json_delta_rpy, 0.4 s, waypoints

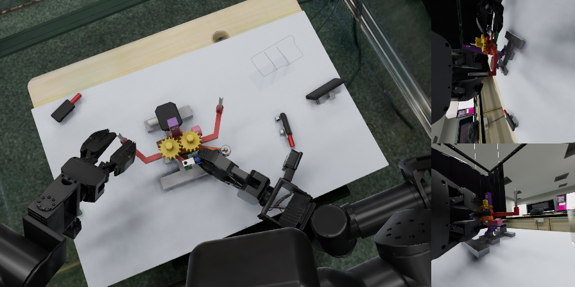R 361 -33 107, 82 58 4, -1 8 -100, 27. L 453 124 154, 55 -63 -54, 75 66 0, 29. Camera 131 40 1046, 25 -12 -96, -39 -92 1

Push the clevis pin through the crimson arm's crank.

{"right": {"position": {"x": -30.9, "y": -21.1, "z": -1.3}, "rotation": {"roll": 0.0, "pitch": 0.0, "yaw": 0.1}, "grip": 0.34}, "left": {"position": {"x": -18.6, "y": 25.2, "z": 23.0}, "rotation": {"roll": 0.0, "pitch": -0.2, "yaw": 0.2}, "grip": 0.36}}
